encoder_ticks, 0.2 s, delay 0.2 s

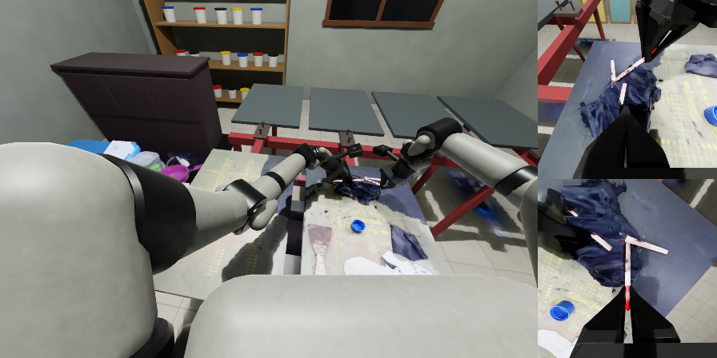R joints -26 58 -20 -104 45 77 -17, 505 -340 66, 20 7 -98, 36 -93 0, 5. L joints -29 -17 -32 -53 -20 12 -61, 555 -239 57, -6 -80 -60, -100 9 -2, 0. Torso joints 688. Base. Camera 65 58 552, 70 0 -72, 0 -100 0
1753,2708,1818,869,2558,2922,1860,5,1715,1857,1684,1440,1817,2188,1359,0,688,0,0,2048

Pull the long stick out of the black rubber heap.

1745,2719,1825,860,2578,2932,1858,0,1715,1861,1679,1438,1817,2201,1361,0,688,0,0,2048
